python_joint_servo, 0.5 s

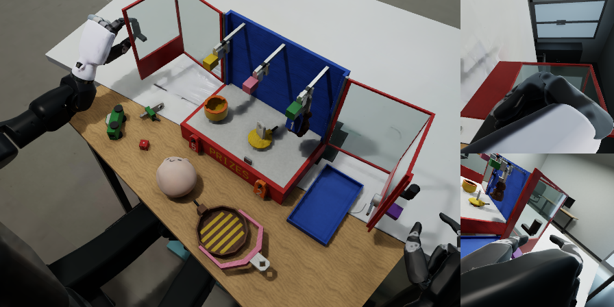R joints -32 -39 1 39 16 -24 7, 579 -416 198, 60 80 2, 69 -52 50, 32, tips -22 105 164, -24 157 181, -27 98 112, -47 103 114, -63 103 107. L joints -26 32 -6 28 64 0 55, 563 356 181, 90 -39 -18, 16 -8 98, 38, tips 48 109 158, 50 169 163, 42 111 102, 62 113 95, 78 117 89. Camera 156 -340 821, 40 37 -84, 68 -74 0
right.servo_j([-0.562, -0.677, 0.009, 0.688, 0.281, -0.410, 0.126])
right.gripper.move(0.032)
right.move_thumb(-0.022, 0.105, 0.164)
right.move_index(-0.024, 0.157, 0.181)
right.move_middle(-0.027, 0.098, 0.112)
right.move_ring(-0.047, 0.103, 0.114)
right.move_little(-0.063, 0.103, 0.107)
left.servo_j([-0.458, 0.564, -0.113, 0.492, 1.117, 0.009, 0.964])
left.gripper.move(0.038)
left.move_thumb(0.048, 0.109, 0.158)
left.move_index(0.050, 0.169, 0.163)
left.move_middle(0.042, 0.111, 0.102)
left.move_ring(0.062, 0.113, 0.095)
left.move_little(0.078, 0.117, 0.089)

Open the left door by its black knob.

right.gripper.move(0.038)
left.servo_j([-0.495, 0.535, -0.066, 0.539, 1.153, -0.009, 0.952])
left.gripper.move(0.023)
